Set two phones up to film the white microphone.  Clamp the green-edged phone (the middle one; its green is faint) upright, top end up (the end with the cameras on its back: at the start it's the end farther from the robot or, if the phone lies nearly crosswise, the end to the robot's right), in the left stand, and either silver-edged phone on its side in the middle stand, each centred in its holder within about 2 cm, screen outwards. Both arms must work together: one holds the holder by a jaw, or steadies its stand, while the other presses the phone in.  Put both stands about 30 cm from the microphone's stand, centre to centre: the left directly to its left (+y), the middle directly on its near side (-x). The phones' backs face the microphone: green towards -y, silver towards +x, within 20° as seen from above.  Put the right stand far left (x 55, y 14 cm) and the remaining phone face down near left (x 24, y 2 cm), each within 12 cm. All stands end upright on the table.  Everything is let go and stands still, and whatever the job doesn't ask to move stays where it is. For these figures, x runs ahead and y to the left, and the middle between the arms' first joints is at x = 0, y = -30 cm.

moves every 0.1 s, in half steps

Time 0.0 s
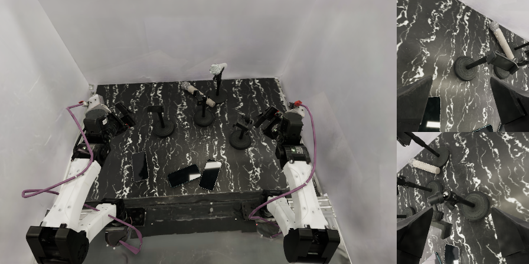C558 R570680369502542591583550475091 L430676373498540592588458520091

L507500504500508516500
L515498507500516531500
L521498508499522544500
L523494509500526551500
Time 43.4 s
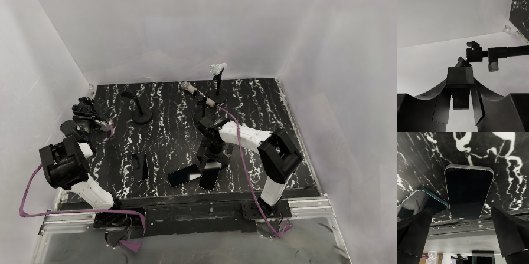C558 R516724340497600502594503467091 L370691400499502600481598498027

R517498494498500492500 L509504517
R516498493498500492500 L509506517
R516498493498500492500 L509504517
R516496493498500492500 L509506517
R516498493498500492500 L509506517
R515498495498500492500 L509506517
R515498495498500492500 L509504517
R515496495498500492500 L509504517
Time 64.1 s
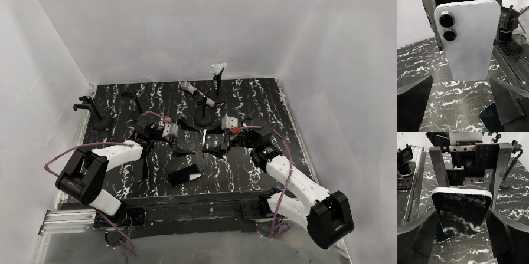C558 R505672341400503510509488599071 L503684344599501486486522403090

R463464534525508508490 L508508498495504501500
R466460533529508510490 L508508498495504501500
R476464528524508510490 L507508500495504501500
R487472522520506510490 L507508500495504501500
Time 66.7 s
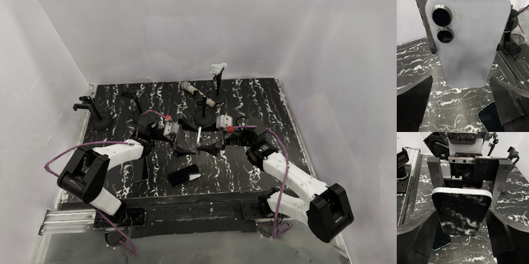C558 R501670343401501510510484598071 L503685344599502485484519403090

R499494509505502503490
R489488514509504505490
R477484519510504506490
R470484519510504506490
R466482517509504505490
R479484511509504505490
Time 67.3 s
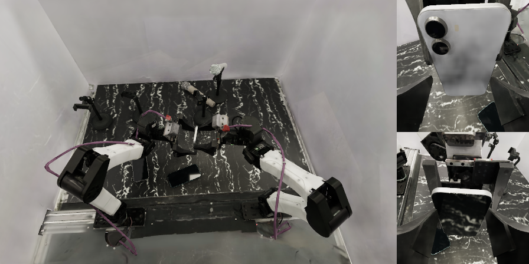C558 R498670344401501510510484598071 L503685344599502484484520403090

R493486508509504505490
R499488506510504503490 L500500500500500500460
R499490506508502502490 L500500500500500500460
R499490506507502504490 L500500500500500500460
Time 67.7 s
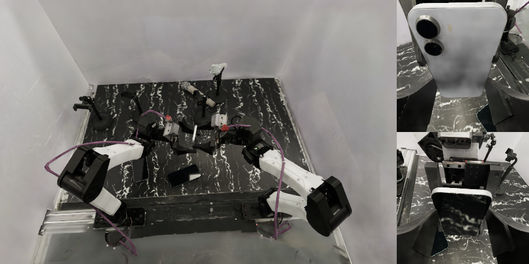C558 R497670345401501512512483598071 L503686343598502483483519403071

R497492501507500504490 L501498505500496500460
R497492501507500504490 L501498505500496500460
R497492501507500504490 L500498504500496500460
R499492502507500504490
R497492501507500504490
R497496501505500503490 L501496503501498498490
R497500501503500502490 L501492505504498498490
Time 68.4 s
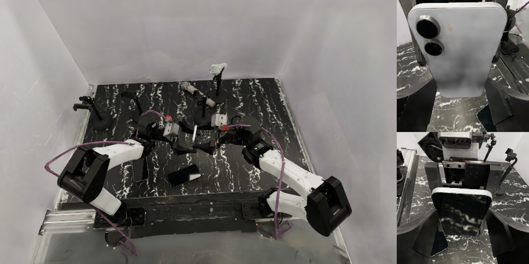C558 R497670345401501512512483598071 L503686343598502483483519403071

R497504501502500501520 L501490505
R499508502500500500520 L501486505507498497490
R521510496498500499520 L491488504507498497490
R538516490 L482488503507500497490
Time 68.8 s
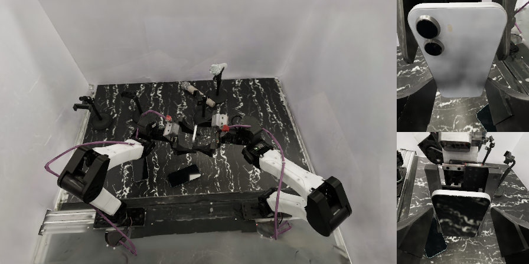C558 R498668345401499512512481597090 L503686343598502483483519403071

R547520488496498495500 L477488503507500497490
R549530485492498493500 L473488502507500497490
R538548483487494490500 L471488501507500497490
R533558485483494490500 L472488500507500497490
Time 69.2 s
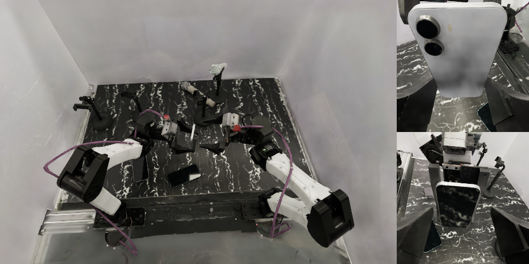C558 R505664345401496513514476596090 L501686344599502483483519403071

R527556486483494490500 L477490496505500499490
R524552487485496491500 L478490494505500499490
R518548485485496491500 L481488493505500499490
R511544490485496493500 L484488495504500498490
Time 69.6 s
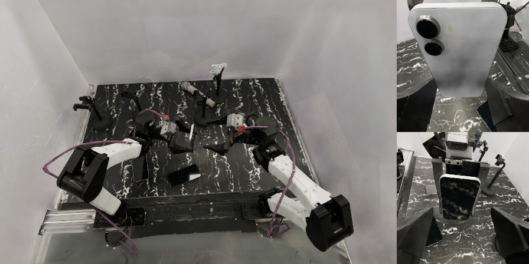C558 R508664344401497513513476596090 L500686345599502483483518403071

R504540493487498495500 L487490495
R499536497487498495500 L490492497501498498490
R501536498487500495500 L490492497
R501536498487500495500 L490492497
R501536498487500495500 L490492497
R501536498487500495500 L490492497
R501536498487500495500 L490492497
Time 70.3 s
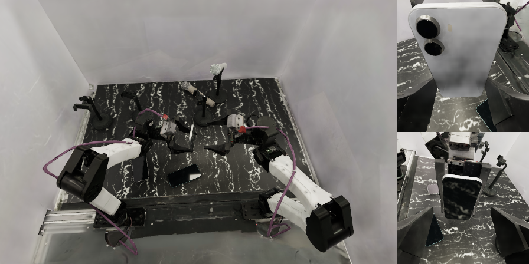C558 R508664343401497512512476596090 L500687345599503483483518403071

R501536498489500496500 L490492497
R501532498489500496500 L493490496
R500522500490500497500 L497492498
R499514502494500499500 L499496497
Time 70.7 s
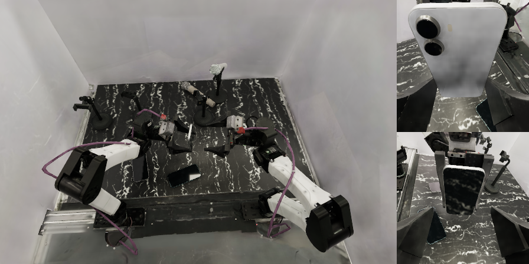C558 R508667343401499512512479597090 L499686345599502484484518403071

R499512502
R499512502
R500510500
R500510500
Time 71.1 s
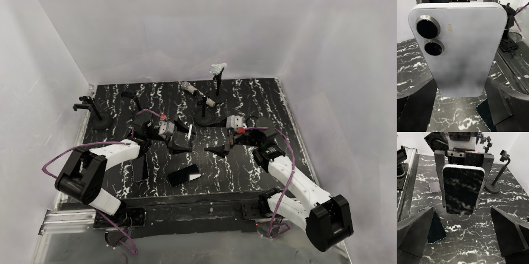C558 R508667343401499512512479597090 L499686345599502484484518403071

R500510500
R500510500
R500510500
R500510500
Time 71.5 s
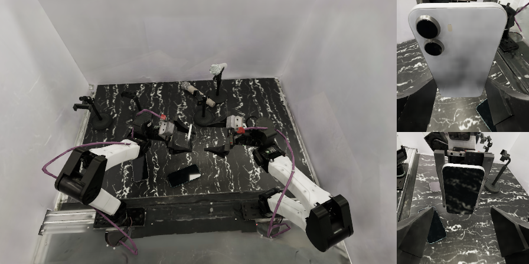C558 R508668343401499512512479597090 L499686344599502484484519403071

R500508500
R500504500
hold
hold
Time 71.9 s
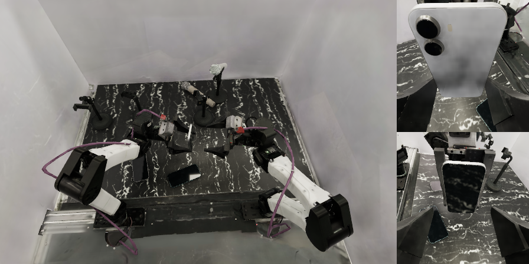C558 R508668343401499512512481598090 L499685344599502484484519403071

hold
R490498520487510502500 L479498499501500505490
R481498540475520506500 L458496496503498511490
R478500552465528507500 L444502499501494517490
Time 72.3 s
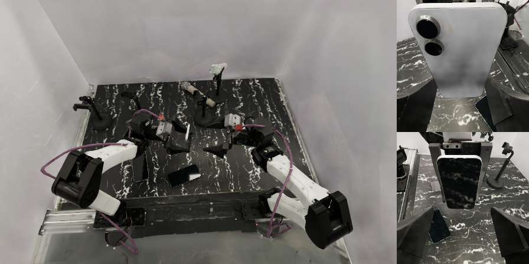C558 R507671345401501515515490598090 L495685344599504486486519403071

R478492557463534511500 L442510500501492522490
R481482559466536514500 L446526505497490528490
R483474560467538515500 L444540504492490533490
R482472561468538518500 L438550498488490535490
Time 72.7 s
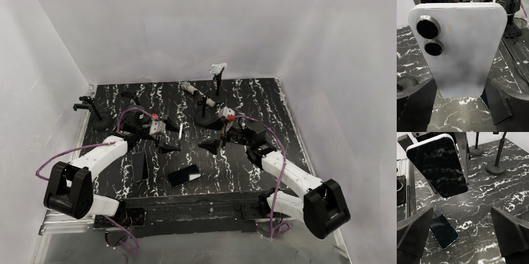C558 R504676352404505529529512595090 L487687346599515493490519402071

R482468561470538519500 L433552490487490534490
R482466561470538522500 L430554484484492535490
R482466561472540523500 L431554482482494534490
R485464561473540526500 L430546481484496535490
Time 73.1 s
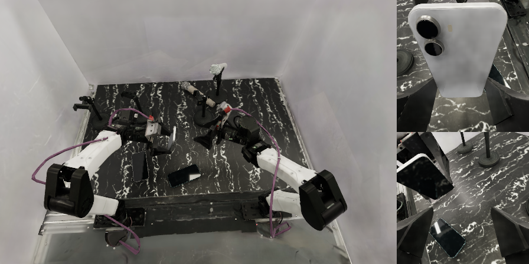C558 R502679358410508543544533584090 L476693346595530499495513401071

R485462561475540527500 L428542480482498534490
R487458557478538529500 L420542478481496535490
R488456556481536528500 L412542475480496537490
R488454547487532525500 L422536474482496534490
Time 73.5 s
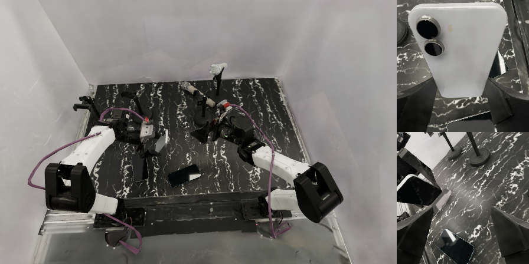C558 R501682364418511556554549568090 L463699346589546504500508400071

R489452545489530526500 L422534474482496534490
R489452545491530527500 L420534473480496533490
R489452542493528526500 L428528476481498531490
R489454542493530526500 L423528477481496531490
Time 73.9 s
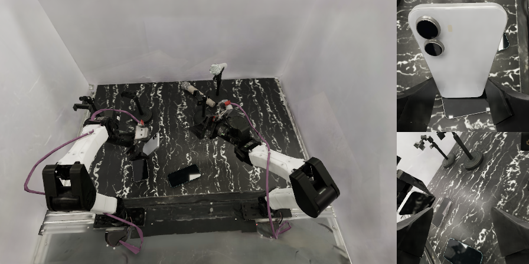C558 R500684368425513565558560555090 L451704345579560507505505400071

R489452545492530528500 L421528476480496533490
R490450540495528527500 L426528476480496530490
R492450544494530529500 L423528477479496532490
R491452541493530531500 L421528476479496532490
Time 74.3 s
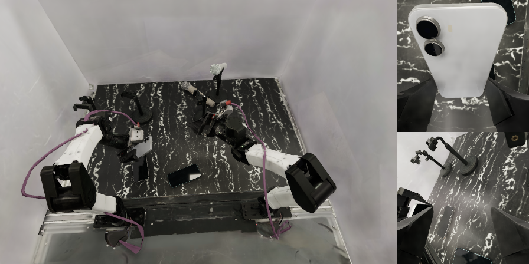C558 R499685372433514573559569541090 L439708344568573509510502401071

R491450539496528530500 L428526476480496530490
R492452540496530530500 L422530481481494531490
R492452540498530531500 L420532485483496532490
R492450540498530531500 L421534488484496530490
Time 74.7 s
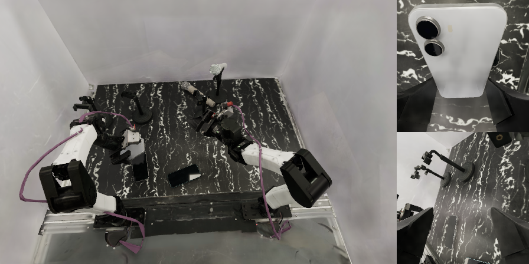C558 R499687375441515580557578527090 L427712343555583510517501401071

R493452538498530531500 L419538484483494532490
R495452539498532534500 L416542480480494533490
R496450537499530532500 L424542475480496530490
R497454536498530534500 L420546470477494531490
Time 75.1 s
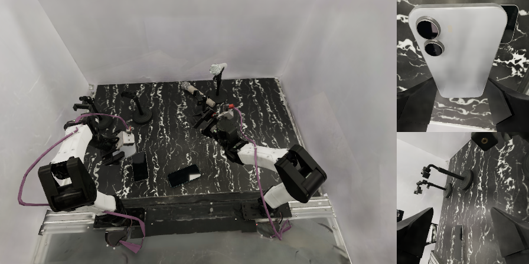C558 R499688379451516585552584514090 L414716343540591512524502403071

R499454537500532535500 L416548468476492532490
R498452534501530533500 L425544469476492528490
R498454534503532534500 L420544470477490531490
R499454532502532536500 L418544469476490532490
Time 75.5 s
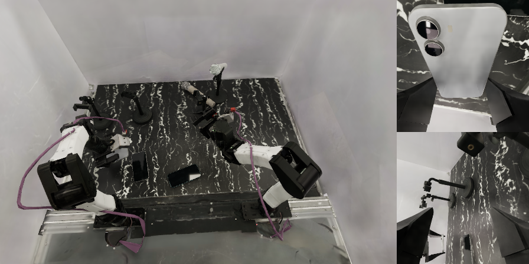C558 R499690382461516590544590503090 L402721342524596510530503405071

R500452531503530534500 L424542471475490529490
R503456530502532536500 L421544469474488531490
R505456531503534537500 L416546468476484532490
R502458527505530534500 L428542468476486528490
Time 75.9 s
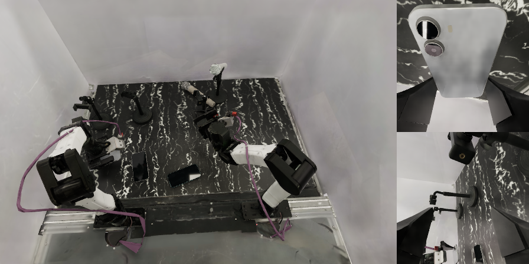C558 R500691384471516594532594494090 L389725340508599507536504407071

R505462526503534537500 L440552471479488523490
R508462526504536540500 L454562475480492518490
R511462525505542545500 L473574475482496510490
R513466524506544548500 L484576476483498506490
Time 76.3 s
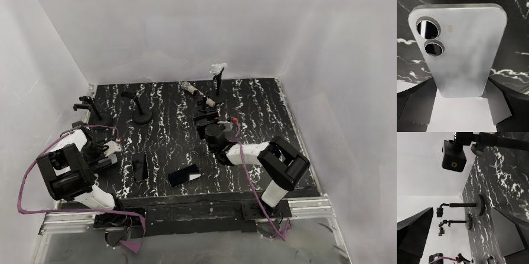C558 R501692386483515597518598487090 L383733339499600504540504409071

R518470520508544549500 L493566480485498502490
R522468518510546550500 L497558482487500502490
R525468517512544549500 L504534489489504498490
R523466516513544548500 L511516493491508495490
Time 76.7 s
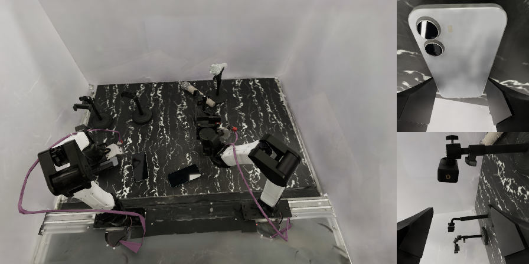C558 R503694387499514599497599486090 L382738338498600503541503409071

R520466526513532536500 L512516491491508495490
R515466533512522526500 L512516491491508495490
R510464534510512518500 L511516490491508495490
R509466536509508512500 L511516490491508495490
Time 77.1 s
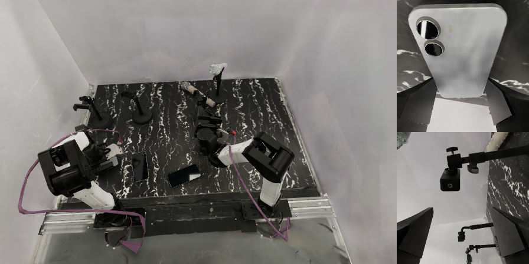C558 R505694390506512599486598489090 L382738338498600503541503409071

R507468535507506509500 L511516490491508495490
R500472531507504509500 L511516490491508495490
R497478517503502502500 L510514492491508495490
R493484503502502497500 L510514492491508495490
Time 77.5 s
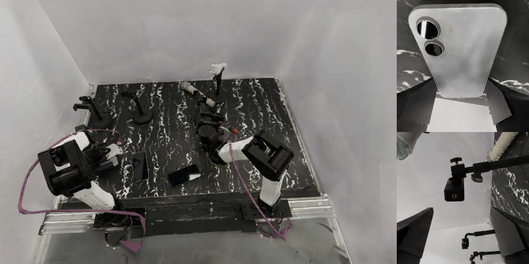C558 R507693393509511599483598491090 L382738338498600503541503409071

R495484501 L510514492491508495490
R495482501 L510514492491508495490
R495484501 L510514492491506495490
R495484501 L510514492491506495490
R495482501 L510514492491506495490
R495484501 L510514492491506495490
R495482501 L510514492491506495490
R495482501 L510514492491506495490
R495484501 L508514491493506496490
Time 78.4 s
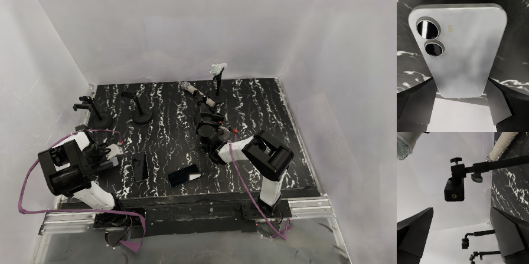C558 R507693393509511599483598491090 L383738338498600503540503408071

R495484501 L508514491493504496490
R495482501 L507512492493504496490
R495484501 L508514491493502496490
R495484501 L507512492493502496490
R495484501 L508514491493502496490
R494478525503498495500 L504508493495502497490
R494472548507496492500 L502502497498500499490
R496474565507494492500 L500500500498500499520
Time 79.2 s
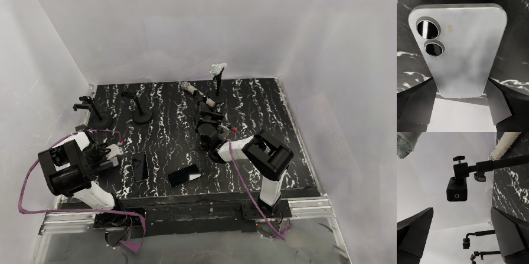C558 R506691396509510599484598492090 L383738338498600502539503408071

R500484570506494494500 L497498501500498500520
R498492562504494493494 L499472497498498499519
R492492556503494495494 L507448485492498498500
R486488543503494495487 L519426492490494489500
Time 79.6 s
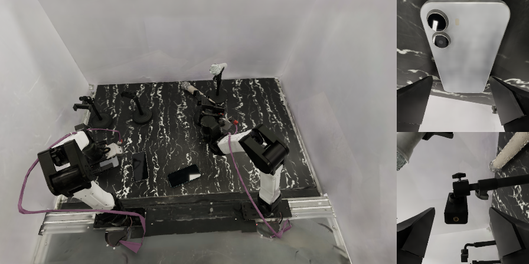C558 R508693405509510599486599491084 L382736339498600503539504408089

R488486532502494497491 L526408507490490485500
R493484515502496497468 L544414508491474483500
R495484504503498499474 L564432494490462482500
R493486503503500499460 L580460468488448486500
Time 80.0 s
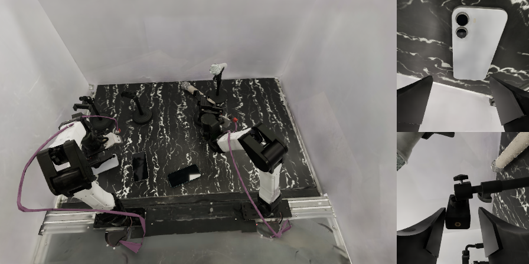C558 R508692407508510599486599492049 L386726344503600504546502411089

R495486504501500498474 L584474457489440491500
R495486504501500498460 L578476460493436496500
R495494501499498497465 L578480460496434500500
R493464503506498501465 L568484461494436499500
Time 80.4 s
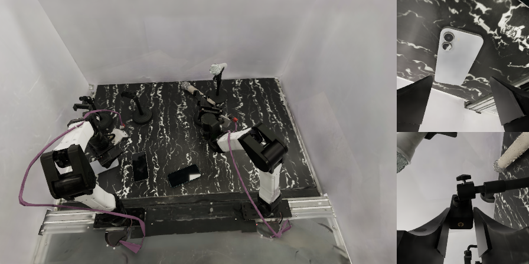C558 R508691407508509599484599493036 L398723342504600504566501425089

R493434503512498507465 L560488462493438500500
R492410505516498512490 L548488466495444501500
R498396499521490512490 L552488464495442504500
R505382491526482515490 L555488463494440506500
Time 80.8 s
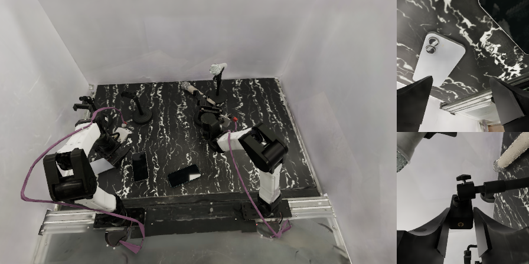C558 R508691407507509599485599492036 L407723340503600504581499442089

R510378483529468513490 L560486462494436506500
R513374471534458513490 L562486463494432506500
R512374465537450513490 L562488458494430506500
R504374463539446512490 L565488455492430505500
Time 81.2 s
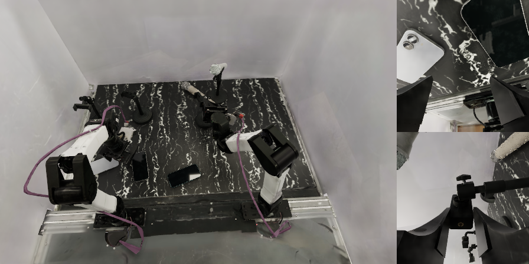C558 R511691405491512599488598487036 L418722339502600504593500464089

R495376457541440513490 L562488451490430505500
R492376455542438511490 L560486450490428505500
R489378449543436510490 L560486450489428507500
R486382445543434507490 L559486452490428508500
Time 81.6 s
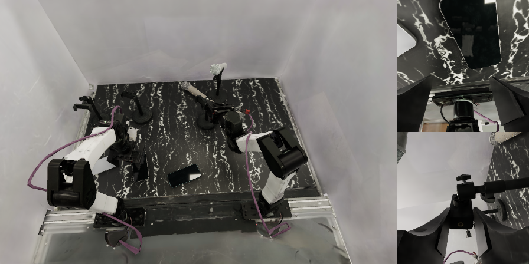C558 R514691402468512594491598485036 L429722335502600502600498491089

R486390442541434506490 L557492464495432509500
R486396442539432505490 L550500474499436506500
R485406444536432503490 L530524481498450508500
R484416449534432502490 L513546487495462509500
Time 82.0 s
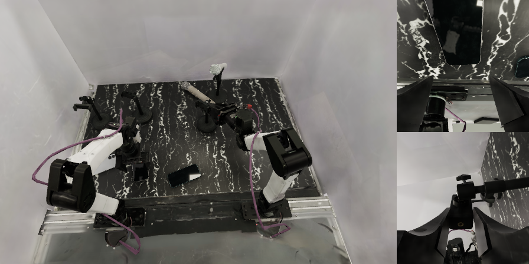C558 R515690398445512583494598482036 L438723332501600500599499514089

R487424448532432501490 L500534493499476506500
R487432448531430500490 L497514498500484504500
R489438449528430500490 L495500501500490504500
R491442453528430500490 L494496499500492504500
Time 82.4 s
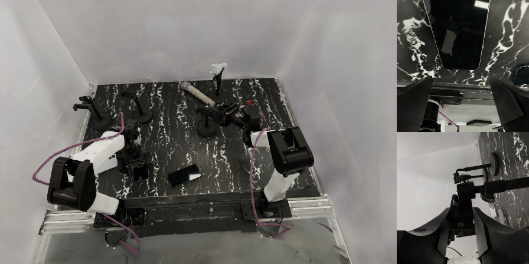C558 R516690392425512565499598480036 L438726332501600499598499520089

R495446450526430499490 L494496499500494504500
R498450450526432499490 L492496498500494504500
R498458452523440500490 L492496498500494504500
R500464458522448502490 L493496496500494504500
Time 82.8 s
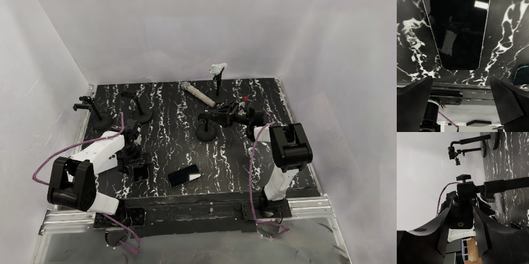C558 R517691387411512544503598480036 L438726332501600500598499520089

R500472469522462502490 L493496496500494504500
R498480480521474501490 L493496496500494504500
R498480487520482502490 L491496495497494505500
R498484492516488500490 L491496495497494505500
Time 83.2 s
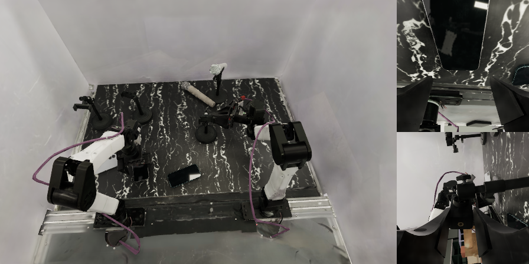C558 R517691384407510535504598483036 L438726333501600500598499520089

R500490493513490501490 L491496495497494505500
R499496495509492501490 L492496493497494505500
R500500493509492501490 L494496494497494505500
R500504493507492500490 L493496496500496504500
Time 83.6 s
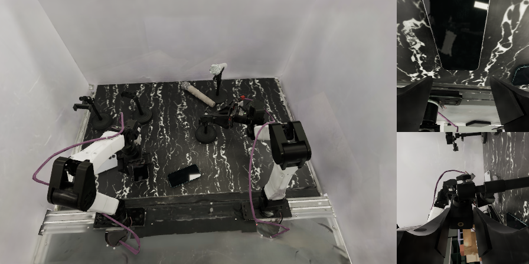C558 R517691384407510534504599484036 L438726333501600500598499521089

R500504493502494501490 L493496496500496504500
R497502493497496501490 L493496496500496504500
R497502493 L493496496498496503500
R497504493 L493496496497496505500
R499504495 L493496496498496503500
R499504495 L493496496500496504500
R499502495 L493496496500496504500
R497502493 L493496496500496504500
R497504493 L493496496498496503500
R499504495 L493496496498496503500
R499504495 L494496494497496505500
R497504493 L494496494498496503500
R497504493 L493496496500496504500
R499504495 L493496496500496504500
R497504493 L493496496500496504500
R497504493 L494512494497496505500
R497504493 L492524493496496507500
R499504495 L493534491496496507500
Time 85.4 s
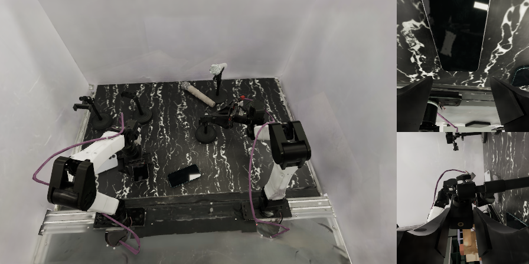C558 R517691384407510534504599484036 L438728333501600500598499521089

R499504495 L493536489495496509500
R497502493 L494532494498496508500
R499502495 L495526497500496507500
R499504495 L495524497500498507500
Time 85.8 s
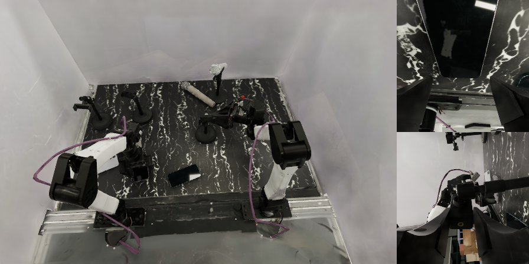C558 R517691384407510534504599484036 L438732332501600499598500522089

R499502495 L493524496499498506500
R499502495 L493520496499498506500
R499504495 L494510499
R499504495 L494502499501498503500
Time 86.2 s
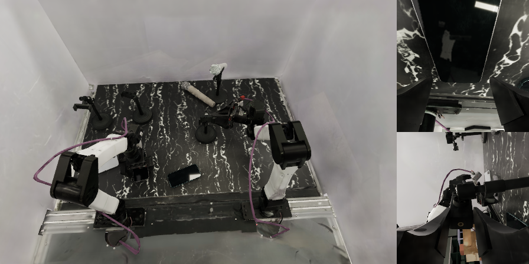C558 R517691384407510534504599484036 L439734332501600499598500522089

R499502495 L494500499
R499502495 L494500499
R499502495 L495500497
R497504493 L493500496
R499504495 L493498496
R499502495 L493498496
R499502495 L494498494
R499502495 L494498494
R499504495 L494498494
R499502495 L494498494
R499502495 L494498494
R499502495 L494500494
R499502495 L495500497
R499502495 L493508496
R499502495 L493514496498500503500
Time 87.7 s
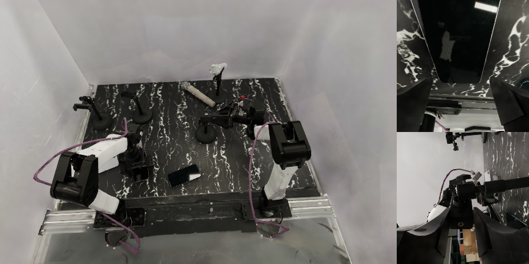C558 R517691384407510534504599484036 L439734332501600499598500522089

R499502495 L493522496
R499502495 L494526499
R499502495 L496530500
R499502497 L494530499
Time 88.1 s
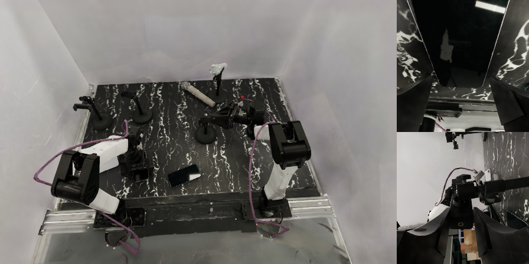C558 R517691384406510533504598483036 L438737331500600499598500522089

L496526500
L496522502
L496520502
L495522501
L495522501
L495524501
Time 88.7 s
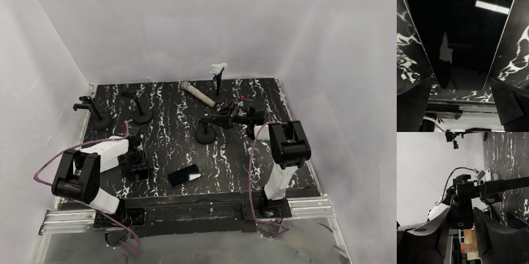C558 R517691383406510533504598483036 L438738331500600498598500522089

L496518502500500504460
L497514505501500503460
L499514506501500503460
L497514505501500503460
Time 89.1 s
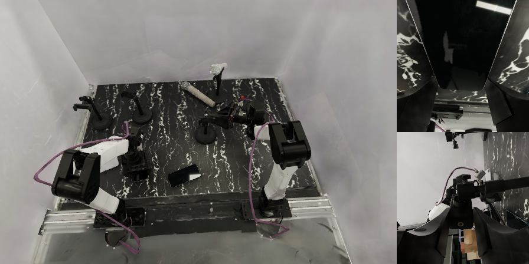C558 R517691383406510533504598483036 L438738331499600498598501522071

L499514506501500503460
L497514505501498503460
L497514505
L499478506
L498444508502500501490
L499414506
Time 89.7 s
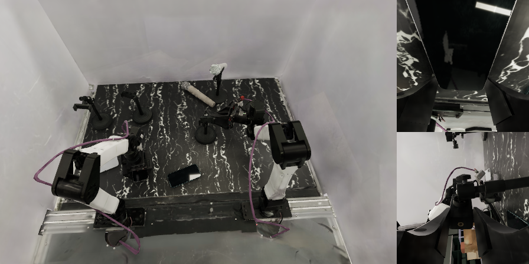C558 R517691383406509533504598483036 L438736331499600497598501522071

L498390511
L500416507
L498454499
L497484489
